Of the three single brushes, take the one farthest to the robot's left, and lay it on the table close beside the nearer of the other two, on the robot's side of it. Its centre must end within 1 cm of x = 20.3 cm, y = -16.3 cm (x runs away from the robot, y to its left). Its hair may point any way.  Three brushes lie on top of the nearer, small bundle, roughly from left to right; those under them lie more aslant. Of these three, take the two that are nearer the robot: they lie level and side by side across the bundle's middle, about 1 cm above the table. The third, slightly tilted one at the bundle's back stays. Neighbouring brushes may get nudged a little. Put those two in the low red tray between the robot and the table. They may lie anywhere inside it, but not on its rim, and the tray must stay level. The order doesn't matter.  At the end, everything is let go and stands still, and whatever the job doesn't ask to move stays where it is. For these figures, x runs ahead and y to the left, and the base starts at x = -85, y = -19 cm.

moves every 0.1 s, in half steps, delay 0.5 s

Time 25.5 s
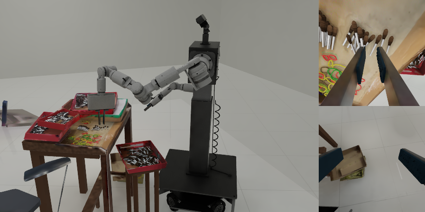C520 R470729867428568516521499598095e595675841 L410679663494600497592507538018e471613630 E500537

L494506499
L494508499500496502500
L494506499
L494506499
L496506501498498500500e501508514
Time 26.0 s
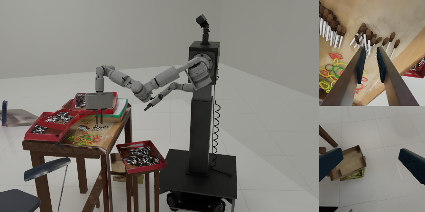C520 R470729867428568516521499598095e595675841 L407678663492600496590509542018e471612633 E500537

L496504501e501510514
L496504501500498500500
hold
L500502500
L500504500
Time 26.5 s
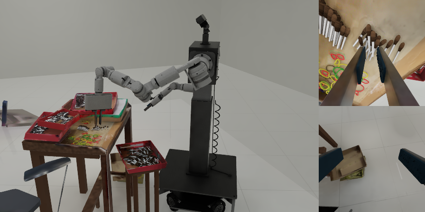C520 R470729867428568516521499598095e595675841 L405679663490599496589511545018e471612634 E500537

L498506500
L500506500
L500504500
L500506500
L500506500
L500506500
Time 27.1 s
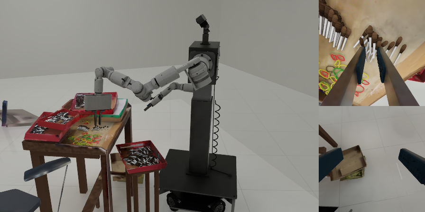C520 R470729867428568516521499598095e595675841 L405681663491599496588510545018e471613635 E500537

L500504500
Le503510505
Le503510505
hold
hold
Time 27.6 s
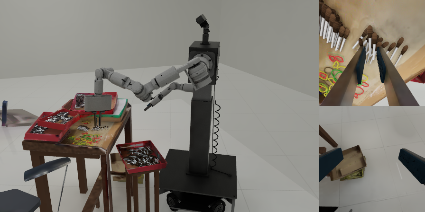C520 R470729867428568516521499598095e595675841 L405682663491599496588510546018e471614636 E500537

hold
hold
L500502500
L502504500
L502504500
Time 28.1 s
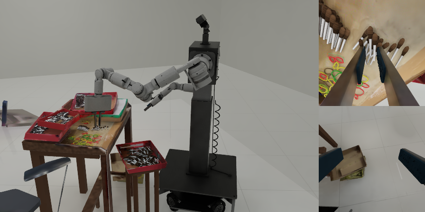C520 R470729867428568516521499598095e595675841 L405682663490599496589511545018e471615636 E500537

L502504501
L502504501500502500500
hold
L500504500
L498504500
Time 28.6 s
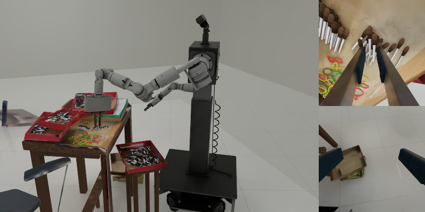C520 R470729867428568516521499598095e595675841 L405683663491599496589510545018e471616636 E500537

L500504500
L500504500
L500506500
L500504500
L500506500
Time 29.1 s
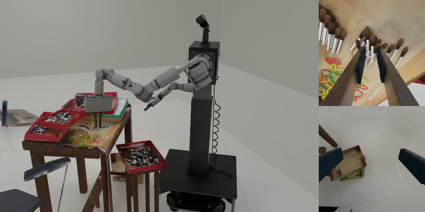C520 R470729867428568516521499598095e595675841 L405684664491599496589510545018e472616636 E500537

L500506500e503512505
L500504502e504512507
L500504502
L500500500
L500500500
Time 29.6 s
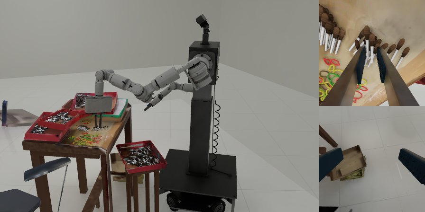C520 R470729867428568516521499598095e595675841 L405685664491599496589510545018e472617636 E500537

hold
hold
L500500500500500500489
L500500500500500500489
hold
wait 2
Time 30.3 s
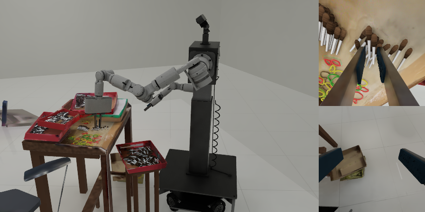C520 R470729867428568516521499598095e595675841 L405685663490599496589511545018e472618637 E500537

hold
L500494500
L500484500
L500468500
L500458500
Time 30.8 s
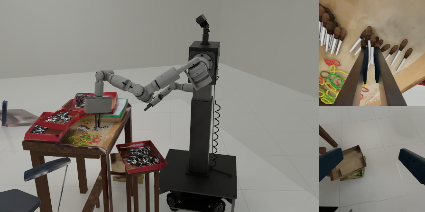C520 R470729867428568516521499598095e595675841 L405685663490599496589511545008e472618637 E500537

L498472500
L498492500
hold
hold
L512500499
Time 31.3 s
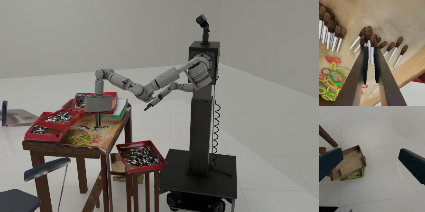C520 R470729867428568516521499598095e595675841 L406681663491600495589510544008e472617637 E500537

L525502500
L529506500500498498500
L528506498
L527506500501498498500
L527504502
L527504500502498500500
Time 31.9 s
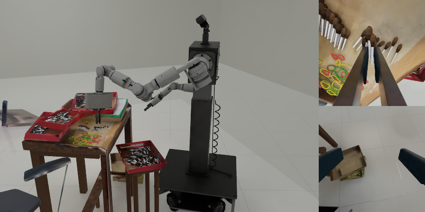C520 R470729867428568516521499598095e595675841 L408679664490599496589511544008e472617636 E500537

L518504500
L520504499
L527504500500498498500
L527504500
L527504500500498498500
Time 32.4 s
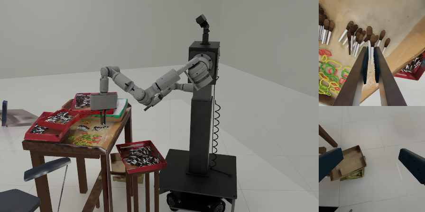C520 R470729867428568516521499598095e595675841 L415680664492600497588509547008e474623633 E500537

L527504500
L527504500502498500500
L529504501
L520504499
L518504500500498498500
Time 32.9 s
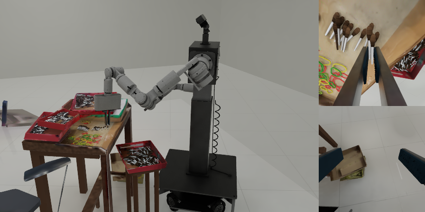C520 R470729867428568516521499598095e595675841 L421681664493600497587508548008e477628631 E500537

L525504500
L529504501
L529504501501498498500
L527506500
L527506500
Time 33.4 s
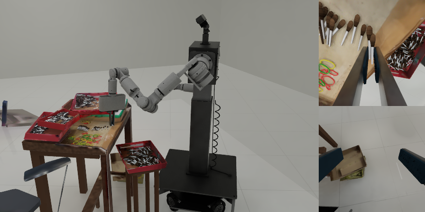C520 R470729867428568516521499598095e595675841 L428682664494600497587507550008e479632629 E500537

L527504500500498500500
L518502500
L520504499501498498500
L525506500
L527508500
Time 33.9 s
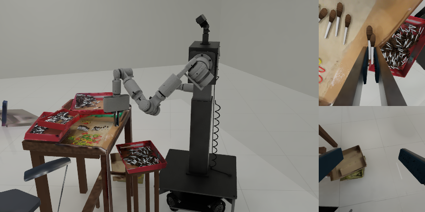C520 R470729867428568516521499598095e595675841 L435683665495600498586505551008e482637628 E500537

L527508500500498498500
L527508500
L527508502502498500500e508506480
L527508500e507502476
L520506497500498498500
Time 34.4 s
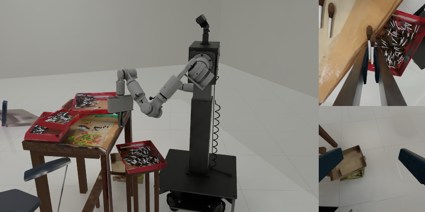C520 R470729867428568516521499598095e595675841 L442684665496600499585504552008e485640626 E500537

L518510500
L521514501501498498500
L523516501
L523516501500498498500e508504480
L523516501500498498500e507500476
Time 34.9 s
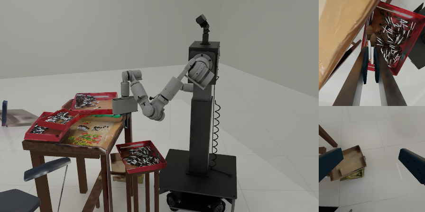C520 R470729867428568516521499598095e595675841 L448686665497600499584503554008e487643623 E500537

L522514499502498500500
L522516499
L516512498500498498500
L513516501
L513522501
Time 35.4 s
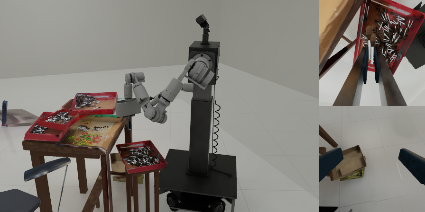C520 R470729867428568516521499598095e595675841 L454690665499600499583501556008e490646621 E500537

L515524501e520496481
L514524499e521496483
Re500480500 L514524499e528508498
L516520500
L515522501
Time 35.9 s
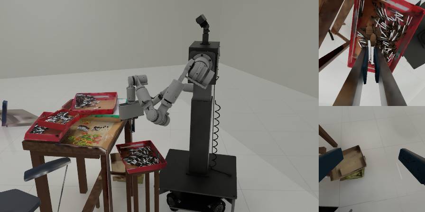C520 R470729867428568516521499598095e595675841 L459694665500600500582500557008e494648619 E500537

R500506500e499480502 L510516500e522496491
L508514498
R500506500 L504524501
R500506500 L504526501
R500504500 L504526499
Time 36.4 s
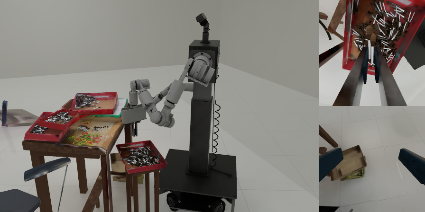C520 R470729867428568516522500598095e595673841 L462701665500600500582500557008e499650618 E500537

L506526499
L506526501
L504526501
L502518500
L502518500
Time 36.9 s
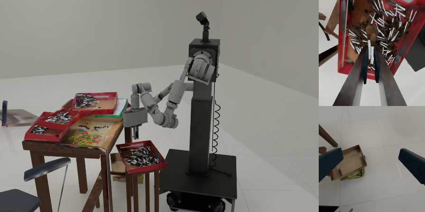C520 R470729867428568516521500598095e595671841 L464707665500600500582500557008e503652616 E500537

L500524500
L500526500
L500526500
L502526500
L502526500
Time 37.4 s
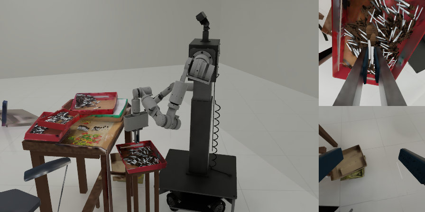C520 R470730867428568516521500598095e595671841 L465713666500600500582500557008e506653616 E500537

L500524500
L500518500
L500516500
L500518500
L500516500
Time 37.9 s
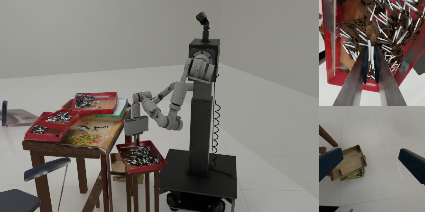C520 R470730867428568516521500598095e595671841 L465721665500600500582500557008e508655615 E500537

L500514500
L500514500
L500512500
L500510500
L500508502
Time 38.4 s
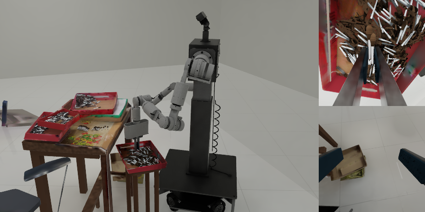C520 R470730867428568516521500598095e595671841 L465726665500600500582500557008e509656615 E500537

L500508502
L500508500
L500506500
L500506500
L500506500
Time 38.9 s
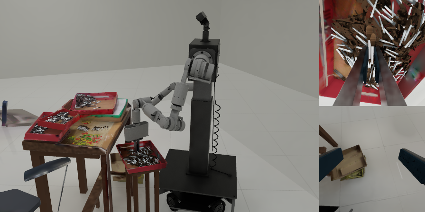C520 R470730867428568516521500598095e595671841 L465729665500600500582500557008e510656615 E500537

L500504500
L500504500
L500504500
L500504502
L500504502
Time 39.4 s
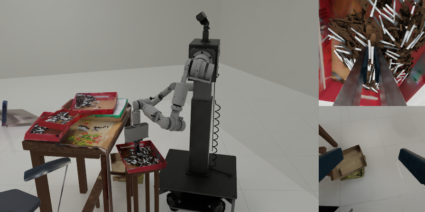C520 R470730867428568516521500598095e595671841 L465731665500600500582500557008e511657615 E500537

L500502500
L500502500
L500504500
L500504500
L500504500
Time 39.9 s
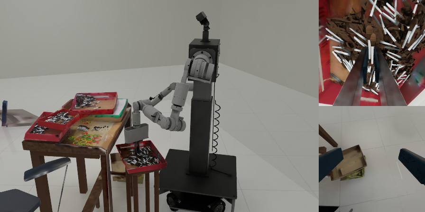C520 R470730867428568516521500598095e595671841 L465733665500600500582500557008e511657616 E500537

hold
hold
Le507502504
Le507502504
hold
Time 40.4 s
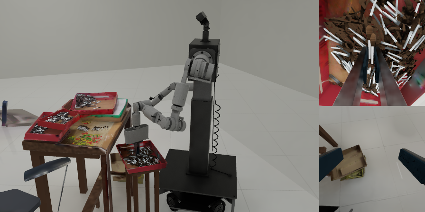C520 R470730867428568516521500598095e595671841 L465734665500600500582500557008e511657616 E500537

hold
hold
L500500500500500500520
L500500500500500500520
L500498500500500500511
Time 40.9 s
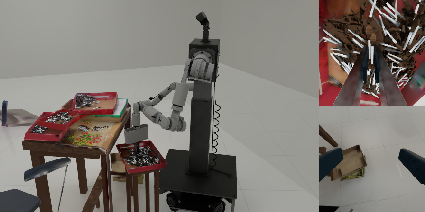C520 R470730867428568516521500598095e595671841 L465734665499600500582500557008e512658616 E500537

hold
hold
hold
L500464500
L500430500
L500410500
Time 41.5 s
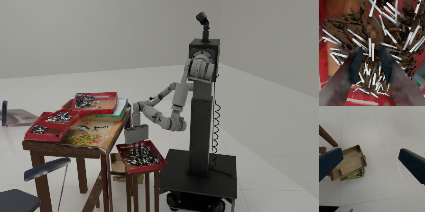C520 R470730867428568516521500598095e595671841 L465734665500600500582500557027e511657616 E500537

L498398499
L496440501
L499486502
hold
hold
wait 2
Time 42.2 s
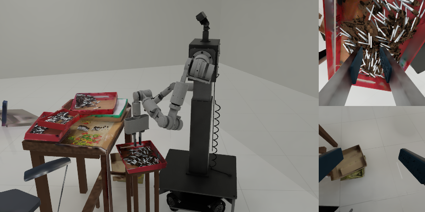C520 R470730867428568516521500598095e595671841 L464714666499600501582500557027e507655616 E500537

hold
hold
hold
hold
hold
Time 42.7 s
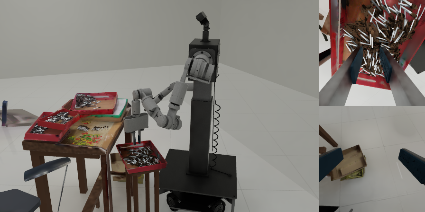C520 R470730867428568516522500598095e595671841 L465714666499600500582500557027e506654616 E500537

hold
hold
hold
hold
hold
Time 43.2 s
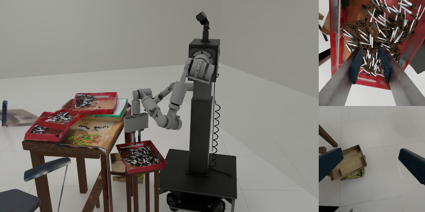C520 R470730867428568516522500598095e595671841 L465714666499600500582500557027e506654616 E500537

done
